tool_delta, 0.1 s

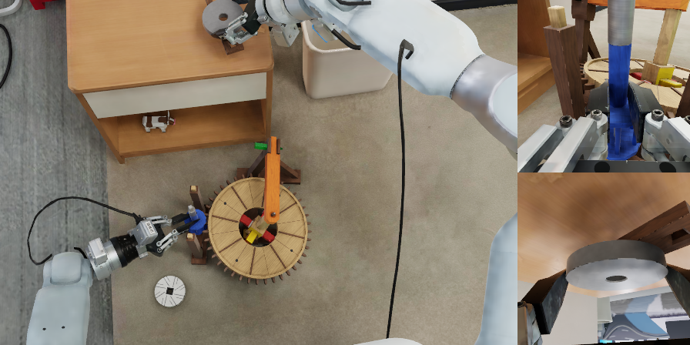R -66 945 646, -64 71 30, -42 0 -91, 80. L -146 1279 347, 86 18 47, 48 0 -88, 15. Camera 1443, 0 94 34, 100 0 0

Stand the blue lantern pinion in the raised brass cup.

R500500500500500500460 L498499501500500500485
